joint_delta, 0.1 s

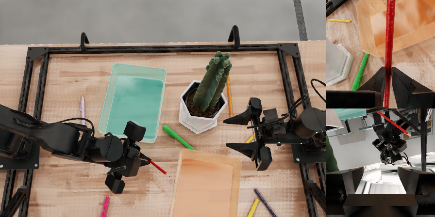R joints 13 44 9 34 14 11, -23 -157 223, 3 100 -4, -98 4 19, 64. L joints -8 85 46 -2 -10 25, -69 60 139, 0 -76 -65, -82 38 -43, 6. Camera -269 21 980, 39 -1 -92, -2 -100 0

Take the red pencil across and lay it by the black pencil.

R558651579578554464487 L488490431711481401494
